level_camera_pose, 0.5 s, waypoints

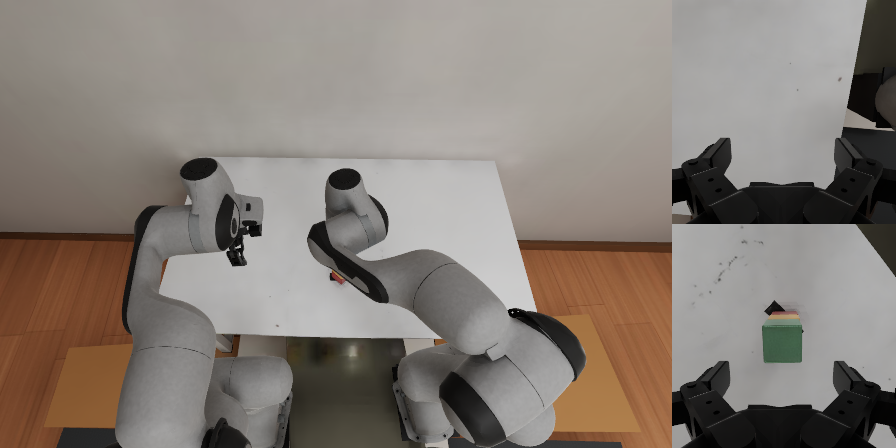R 19 917 479, 0 100 1, -70 1 -71, 85. L -246 832 432, 3 100 1, 8 0 -100, 85. Camera 1133, 0 85 52, 100 0 0
R505729370500600501430501429085 L438708358503600501508500400085

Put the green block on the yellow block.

R505730369500600500431500427085
